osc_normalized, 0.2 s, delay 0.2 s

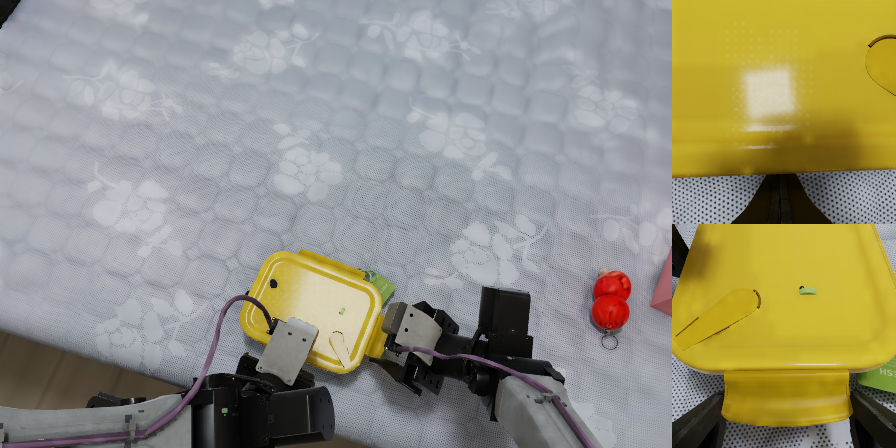R 225 -59 54, 8 81 -58, 99 -10 0, 63. L 153 66 45, 53 -8 -84, -12 -99 2, 0. Camera 81 -24 806, 37 11 -92, 28 -96 0

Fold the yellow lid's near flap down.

[0.000, 0.000, 0.000, 0.000, 0.000, 0.000, -0.38, 0.003, 0.002, 0.000, 0.005, -0.006, -0.002, 1.00]
